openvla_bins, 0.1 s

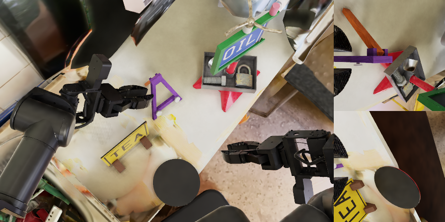R 166 110 918, -69 8 72, -66 36 -67, 26. L -61 -44 987, 74 -12 66, 59 59 -56, 24. Camera 1040, 0 -31 -95

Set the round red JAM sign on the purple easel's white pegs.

128 128 128 128 128 128 72 122 129 109 128 128 128 60
